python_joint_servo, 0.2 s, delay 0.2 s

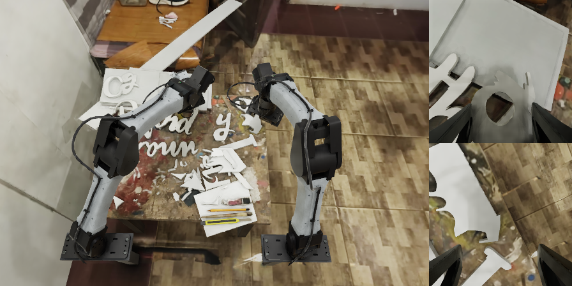R joints 13 119 99 -59 8 40, 436 -233 87, 20 -10 -97, -47 -88 -1, 74. L joints -35 136 120 -48 -28 -54, 505 53 100, 59 16 -79, 40 -91 12, 57. Camera -107 -44 883, 48 -1 -88, 1 -100 1
right.servo_j([0.226, 2.079, 1.719, -1.032, 0.136, 0.703])
right.gripper.move(0.074)
left.servo_j([-0.613, 2.372, 2.101, -0.834, -0.489, -0.945])
left.gripper.move(0.057)

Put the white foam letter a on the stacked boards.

right.servo_j([0.487, 1.982, 1.518, -0.774, 0.343, 0.828])
left.servo_j([-0.324, 2.266, 1.959, -0.634, -0.264, -0.372])
left.gripper.move(0.051)
